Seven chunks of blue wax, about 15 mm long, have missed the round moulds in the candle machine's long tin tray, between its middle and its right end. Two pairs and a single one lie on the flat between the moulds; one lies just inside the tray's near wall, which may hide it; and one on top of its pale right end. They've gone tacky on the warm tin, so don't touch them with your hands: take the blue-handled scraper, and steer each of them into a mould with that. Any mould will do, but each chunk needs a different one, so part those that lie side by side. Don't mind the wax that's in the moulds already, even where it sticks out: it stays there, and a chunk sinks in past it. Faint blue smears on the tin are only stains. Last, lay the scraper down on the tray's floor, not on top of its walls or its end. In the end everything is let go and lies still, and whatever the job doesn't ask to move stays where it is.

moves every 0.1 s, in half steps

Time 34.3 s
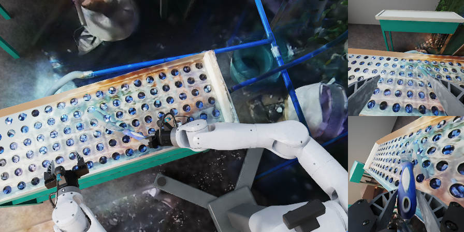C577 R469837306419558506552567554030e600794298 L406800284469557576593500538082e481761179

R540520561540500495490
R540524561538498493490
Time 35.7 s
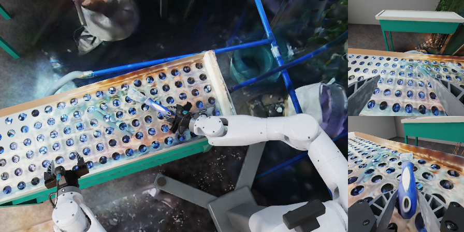C577 R488854338424548544553508584030e610794304 L406800284469557576593500538082e481761179

R519524531516500499490
R514516520510502499490
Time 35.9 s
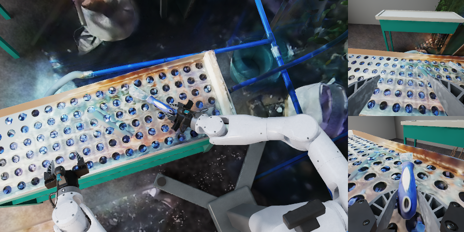C577 R490856340424546546553503585030e611795304 L406800284469557576593500538082e481761179

R508518509
R503520503
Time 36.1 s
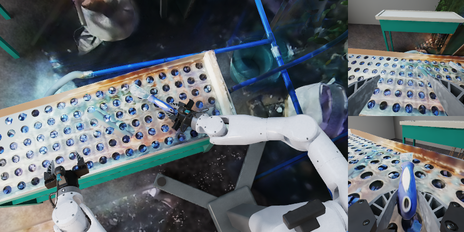C577 R490857341424545547554502584030e610795303 L406800284469557576593500538082e481761179

R501522499
R500518497
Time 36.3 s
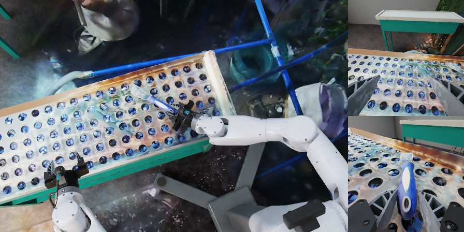C577 R491859341424546547554502584030e610796302 L406800284469557576593500538082e481761179

R500514500
R500516500
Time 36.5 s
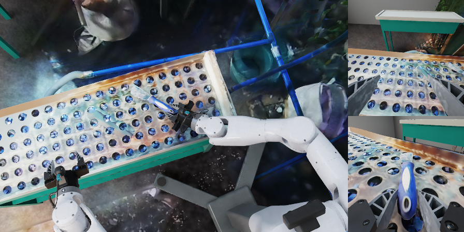C577 R490860341424546547554502584030e610797302 L406800284469557576593500538082e481761179

R500516500
R500514497
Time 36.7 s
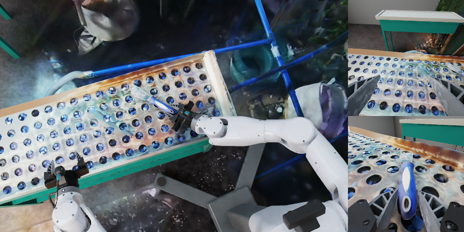C577 R490862341424546547554502584030e609798301 L406800284469557576593500538082e481761179

R500506497
hold
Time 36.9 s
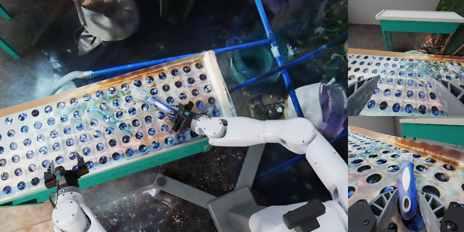C577 R490862341424546547554502584030e609798301 L406800284469557576593500538082e481761179

hold
hold
R500502500500500500527
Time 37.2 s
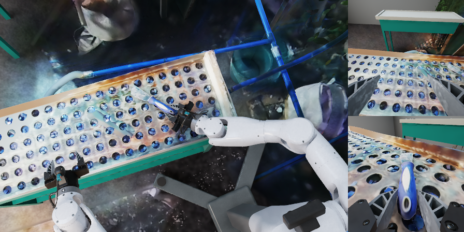C577 R490862341424546547554502584032e609798301 L406800284469557576593500538082e481761179

R500502500499500501527
R501500501500500500522
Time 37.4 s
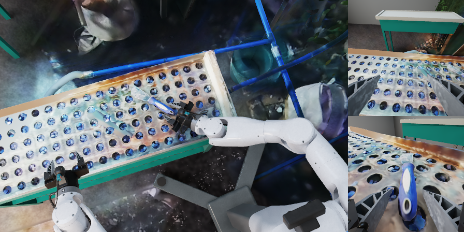C577 R490862341424545547553502585051e609798301 L406800284469557576593500538082e481761179

hold
hold
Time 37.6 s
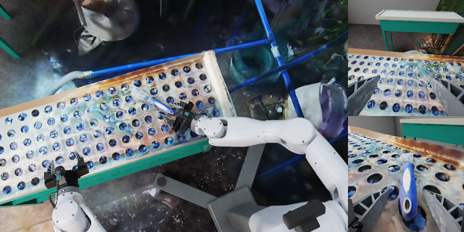C577 R490862341424546547553502584055e609798301 L406800284469557576593500538082e481761179

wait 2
R516470493
R531440483
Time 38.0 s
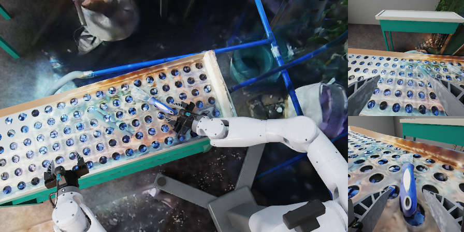C577 R492861340425546547554502584055e611797302 L406800284469557576593500538082e481761179

R537414481
R540406483
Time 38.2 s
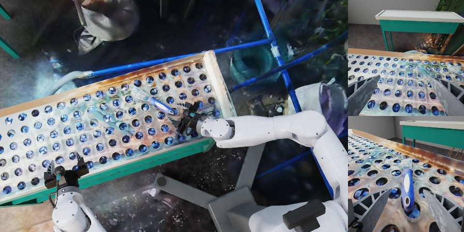C577 R496850337425546547554502584055e618792307 L406800284469557576593500538082e481761179

R537394483
R537390486
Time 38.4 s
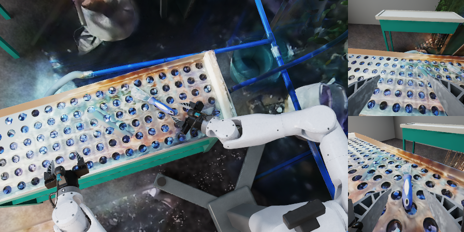C577 R500840335425546547554502584055e623787310 L406800284469557576593500538082e481761179

R520430495e537484512
R507474501e516504502
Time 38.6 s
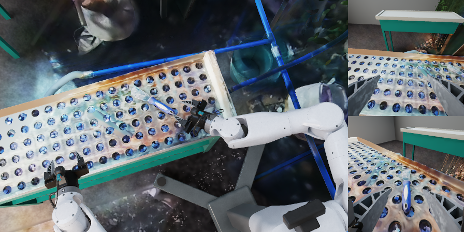C577 R502834335424545547553502585055e627785312 L406800284469557576593500538082e481761179

R504506499
R500504497
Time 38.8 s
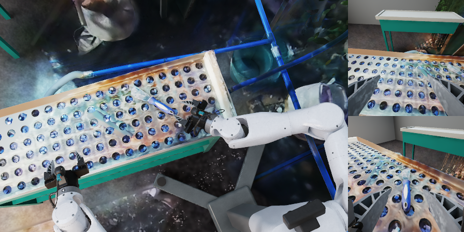C577 R502834335424545547554502584055e627786311 L406800284469557576593500538082e481761179

hold
hold
